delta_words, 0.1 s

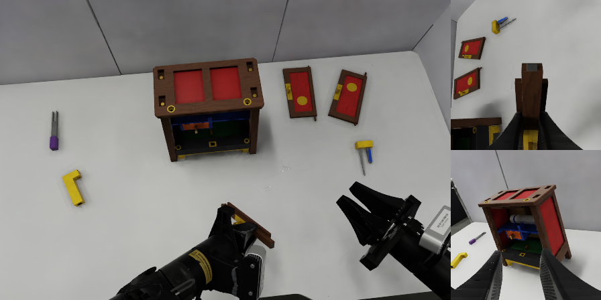R 197 504 126, -70 6 71, 70 29 66, 30. L 45 601 86, 61 63 48, -5 63 -77, 11. Camera 760, 0 93 37, 100 -1 0

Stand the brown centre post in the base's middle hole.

R tipaway 0 open 1 L right 12 up 19 away 20 tipnear 1 ccw 8 tipright 11 close 11
